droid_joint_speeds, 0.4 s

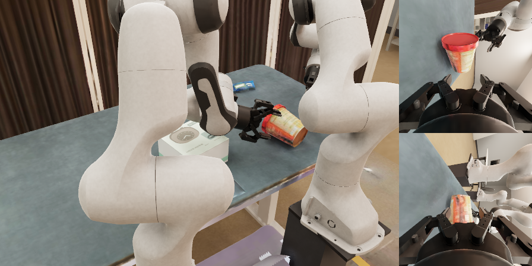R joints -25 46 -23 -94 22 67 45, 334 -485 109, -50 78 -38, -20 32 92, 75. L joints -28 29 -19 -125 -100 129 14, 295 -296 107, -30 -88 -38, -5 -38 92, 75. Camera -422 427 764, 70 -43 -57, -53 -85 0

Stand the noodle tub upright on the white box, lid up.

[0.07, 0.00, 0.02, -0.19, 0.06, 0.17, -0.01, 0.12, -0.07, 0.24, 0.02, 0.24, 0.02, 0.05, 0.02, 0.11]
